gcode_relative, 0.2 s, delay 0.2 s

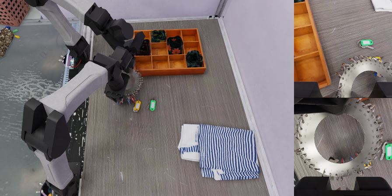R 195 6 95, 6 19 -98, 94 -35 -1, 10. L 242 162 98, 49 -29 -82, -35 -93 12, 27. Camera 291 -361 832, 3 45 -89, 100 -7 0

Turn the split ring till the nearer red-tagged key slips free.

T1 G91 G1 X0.3 Y0.8 Z-1.8 A-0.2 B0.1 C0.0 S11.5
T2 G91 G1 X0.0 Y0.0 Z0.0 A0.0 B0.0 C0.0 S0.0
